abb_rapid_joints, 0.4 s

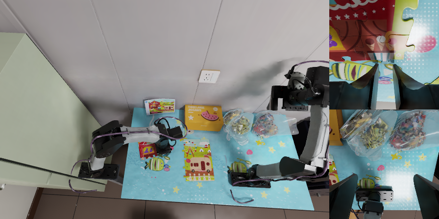R joints -11 85 111 -87 -5 -11, 273 -443 324, 49 0 -87, 2 -100 1, 87. L joints -67 115 75 -50 0 -82, 109 58 17, 0 -2 -100, 27 -96 2, 21. Camera -126 46 1001, 47 2 -88, 6 -100 1
T_ROB_R: MoveAbsJ [-10.9,84.7,110.9,-87.4,-5.1,-10.7], vmax, fine, tool0;
T_ROB_R: g_MoveTo 87.0;
T_ROB_L: MoveAbsJ [-66.7,114.6,75.3,-49.8,0.1,-82.4], vmax, fine, tool0;
T_ROB_L: g_MoveTo 21.4;

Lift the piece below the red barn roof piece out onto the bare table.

T_ROB_L: MoveAbsJ [-66.7,115.5,75.4,-49.9,0.1,-82.4], vmax, fine, tool0;
T_ROB_L: g_MoveTo 17.7;
